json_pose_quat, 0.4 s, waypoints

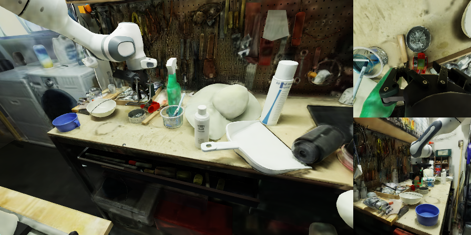R 622 -216 69, 0 0 -100, 41 91 0, 80. Camera -18 -596 434, 79 27 -55, 28 -96 -7
{"arm": {"position": [0.622, -0.216, 0.069], "rotation": [0.002, -0.209, -0.978, 0.002], "gripper": 0.080}}

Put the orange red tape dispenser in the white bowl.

{"arm": {"position": [0.624, -0.213, 0.025], "rotation": [0.003, -0.205, -0.979, 0.002]}}
